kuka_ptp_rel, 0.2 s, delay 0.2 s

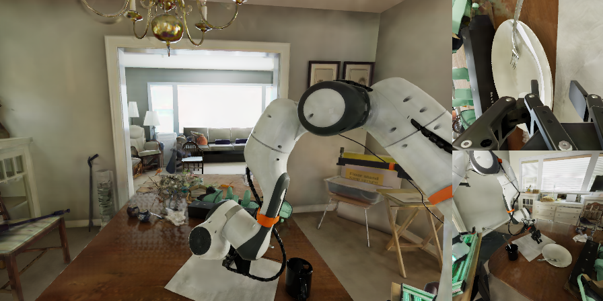R joints 4 42 4 -112 -81 122 61, 591 -103 65, 19 -80 -57, -12 55 -82, 40. Camera 159 543 592, 60 -78 -18, -79 -61 1

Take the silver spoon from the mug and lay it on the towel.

PTP_REL {A1 -4.36, A2 -4.03, A3 2.35, A4 -0.54, A5 12.35, A6 -1.16, A7 -5.90}
GRIP(40.1)
